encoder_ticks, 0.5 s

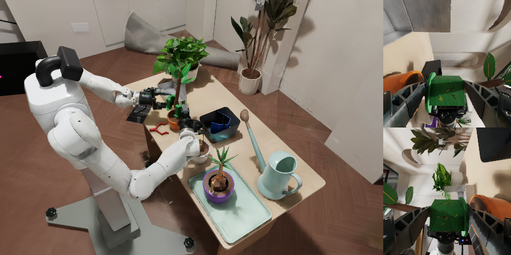R joints -65 -64 51 -71 115 42 14, 490 41 150, 37 93 -1, -2 0 -100, 68. L joints 84 -31 -42 -103 -139 -8 -27, 462 151 152, 87 -49 0, 0 0 100, 68. Camera 83 -829 1082, 31 59 -74, 89 -46 0
1311,1316,2629,1239,3358,2531,2202,68,3008,1697,1569,880,464,1952,1740,68

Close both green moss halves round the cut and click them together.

1311,1306,2617,1230,3356,2513,2195,57,2995,1669,1580,882,480,1938,1760,57
